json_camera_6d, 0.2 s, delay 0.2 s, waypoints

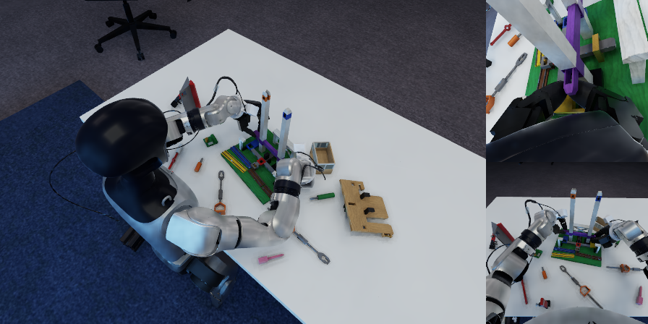R 113 22 914, -73 -1 69, 68 -18 72, 0, tips -11 82 124, -10 90 122, -49 43 59. L 44 -92 967, 25 87 41, 79 -43 43, 15, tips 6 70 125, 7 91 130, 46 40 57. Camera 794, 0 -58 -81
{"right": {"position": [0.113, 0.022, 0.914], "rotation": [-0.114, -0.984, -0.136, 0.676, -0.177, 0.716], "gripper": 0.000, "thumb": [-0.011, 0.082, 0.124], "index": [-0.010, 0.090, 0.122], "middle": [-0.049, 0.043, 0.059]}, "left": {"position": [0.044, -0.092, 0.967], "rotation": [-0.555, -0.220, 0.802, 0.792, -0.433, 0.430], "gripper": 0.015, "thumb": [0.006, 0.070, 0.125], "index": [0.007, 0.091, 0.130], "middle": [0.046, 0.040, 0.057]}}

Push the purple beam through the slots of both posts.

{"right": {"position": [0.109, 0.018, 0.919], "rotation": [-0.118, -0.983, -0.138, 0.676, -0.181, 0.714], "gripper": 0.000, "thumb": [-0.011, 0.082, 0.124], "index": [-0.010, 0.090, 0.123], "middle": [-0.049, 0.043, 0.059]}, "left": {"position": [0.042, -0.095, 0.968], "rotation": [-0.549, -0.213, 0.808, 0.794, -0.436, 0.424], "gripper": 0.000, "thumb": [0.006, 0.071, 0.125], "index": [0.007, 0.093, 0.131], "middle": [0.046, 0.040, 0.057]}}
